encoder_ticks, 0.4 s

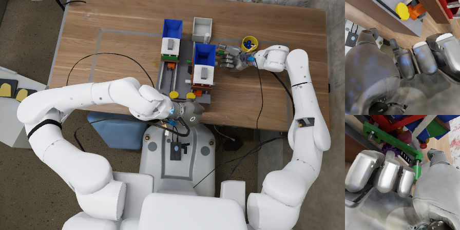R joints -17 -44 -32 -78 119 -66 -36, 603 -107 152, 22 97 -8, 16 5 99, 29, tips -62 -141 236, -58 -180 237, -29 -143 139, -8 -144 134, 11 -149 126. L joints -1 60 60 -147 38 -44 -48, 292 16 217, 56 13 -82, -2 -99 -17, 28, tips -64 148 220, -63 185 222, -33 153 124, -12 156 120, 8 161 112. Camera 107 43 1037, 20 2 -98, 8 -100 0
1852,1551,1680,1165,3399,1298,1642,29,-62,-141,236,-58,-180,237,-29,-143,139,-8,-144,134,11,-149,126,2033,2729,2727,381,2475,1547,1503,28,-64,148,220,-63,185,222,-33,153,124,-12,156,120,8,161,112

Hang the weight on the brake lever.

1835,1533,1692,1146,3408,1298,1647,32,-62,-141,236,-58,-180,237,-29,-143,139,-8,-144,134,11,-149,126,2033,2729,2727,381,2475,1547,1503,30,-64,148,220,-63,185,221,-33,153,124,-12,156,120,8,161,112
